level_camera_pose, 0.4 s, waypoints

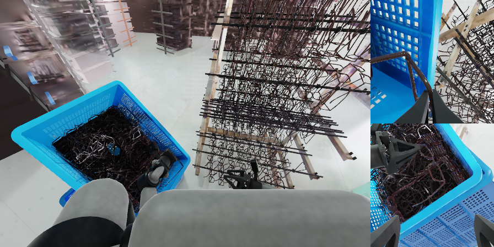R 200 593 246, -84 18 52, 51 60 62, 64. L -74 613 370, 23 55 80, 71 -66 24, 3. Base. Camera 1238, 0 72 70, 100 0 0
R550648311416518552551560562064 L481653343523555580571434524003 B500500500

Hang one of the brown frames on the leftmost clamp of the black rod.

R550648311416517552551560562064 L495646338552537577557418501000
